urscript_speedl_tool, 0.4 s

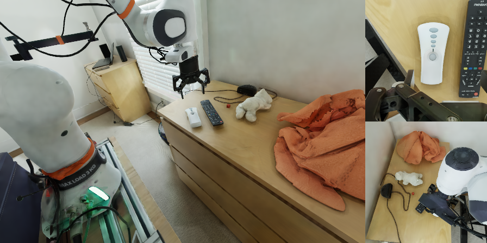R -2 305 562, 1 100 1, 99 -2 16, 88. Camera 427, -9 61 79, 99 15 0

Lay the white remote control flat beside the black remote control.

speedl(in_tool([0.002, 0.000, -0.006, -0.01, 0.01, 0.00]), a=5)
rq_move(0)
